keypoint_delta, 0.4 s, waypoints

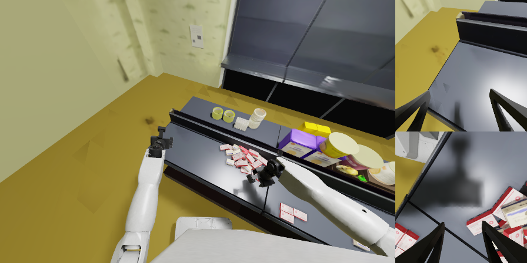R 370 805 198, -9 99 -11, -23 8 97, 55. L -226 718 452, -6 61 79, 99 14 -3, 89. Base. Camera 896, 0 82 58, 100 0 0

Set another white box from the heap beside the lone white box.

R409498587482505520548499512 L500500500496499500505500500 B500500500
